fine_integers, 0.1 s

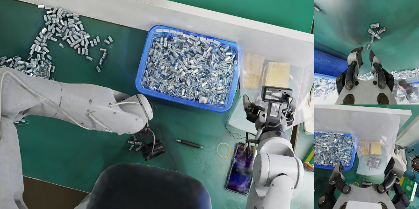R 464 -247 213, 83 11 -54, 13 -99 0, 121. L 319 98 47, 0 -1 -100, -65 76 -1, 18. Camera 183 -5 1266, 18 4 -98, 24 -97 0
46438,-24694,21326,-27021,-1808,-14670,12060,31892,9849,4675,-10837,29486,-179,1764

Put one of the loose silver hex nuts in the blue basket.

46438,-24694,21326,-27021,-1808,-14670,12060,31880,10576,4081,-9422,29937,-32,1630
